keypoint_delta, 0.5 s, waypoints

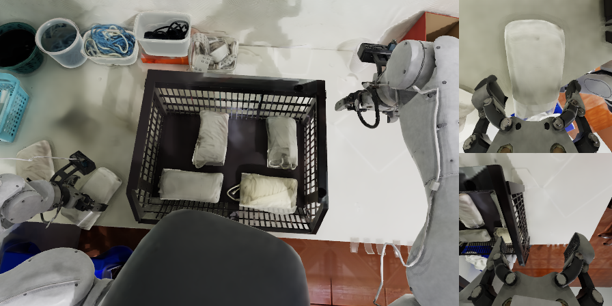R 323 646 307, 1 98 18, 99 0 -10, 120. L -422 882 135, 25 95 17, 82 -12 -57, 120. Camera 923, 0 96 29, 100 0 0

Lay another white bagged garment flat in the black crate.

R500500500496500501505500500 L501515499446508536554493461
